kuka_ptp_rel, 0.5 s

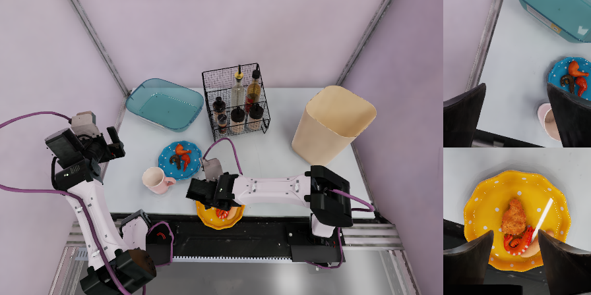R joints 78 104 74 -45 27 55, 125 47 78, 49 15 -86, 32 -95 2, 62. L joints 34 49 54 -39 18 11, 243 416 246, 84 19 -51, 22 -97 1, 85. Camera -124 8 849, 51 3 -86, 1 -100 -3

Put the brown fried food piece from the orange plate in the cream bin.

R: PTP_REL {A1 -0.08, A2 0.03, A3 -0.10, A4 0.30, A5 0.39, A6 -0.12}
R: GRIP(62.1)
L: PTP_REL {A1 -0.16, A2 -0.11, A3 0.17, A4 0.07, A5 -0.13, A6 -0.26}
L: GRIP(85.6)
